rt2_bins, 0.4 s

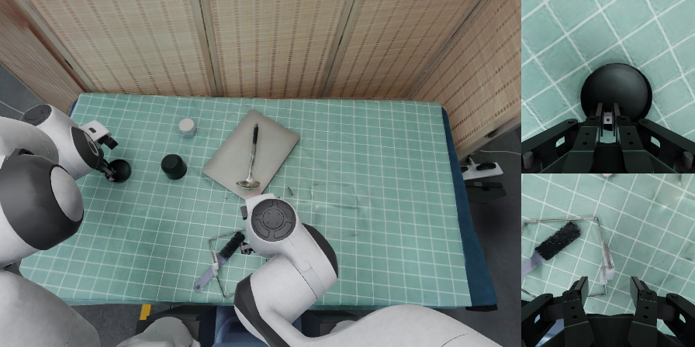R 255 -18 137, 0 -1 -100, 28 -96 1, 48. L 497 500 28, 0 -1 -100, -62 -79 1, 9. Camera 164 6 885, 36 0 -93, 2 -100 1

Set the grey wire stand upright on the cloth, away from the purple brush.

0 127 131 93 130 130 126 122 132 115 160 128 128 128 254
